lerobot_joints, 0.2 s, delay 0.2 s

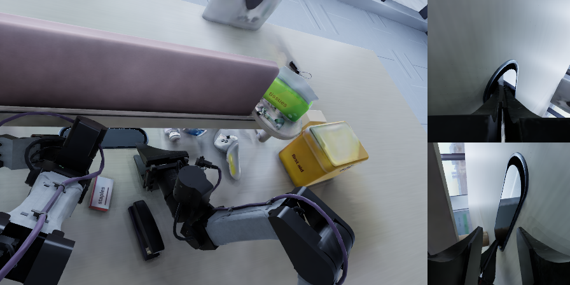R joints 26 128 54 56 23 91, 498 -102 39, 96 4 -28, -28 -13 -95, 37. L joints -29 136 90 1 -24 -108, 547 50 14, 76 4 -64, 65 -3 76, 0. Camera 150 195 700, 41 -56 -72, -29 -83 48
{"right_j1.pos": 26.3, "right_j2.pos": 128.1, "right_j3.pos": 53.6, "right_j4.pos": 56.3, "right_j5.pos": 22.9, "right_j6.pos": 90.7, "right_grip.pos": 42, "left_j1.pos": -28.9, "left_j2.pos": 135.5, "left_j3.pos": 90.1, "left_j4.pos": 0.8, "left_j5.pos": -23.5, "left_j6.pos": -108.1, "left_grip.pos": 0}

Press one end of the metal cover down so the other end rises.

{"right_j1.pos": 26.2, "right_j2.pos": 128.2, "right_j3.pos": 53.5, "right_j4.pos": 57.3, "right_j5.pos": 22.7, "right_j6.pos": 90.7, "right_grip.pos": 42, "left_j1.pos": -28.9, "left_j2.pos": 137.3, "left_j3.pos": 90.1, "left_j4.pos": 2.8, "left_j5.pos": -23.0, "left_j6.pos": -108.2, "left_grip.pos": 0}
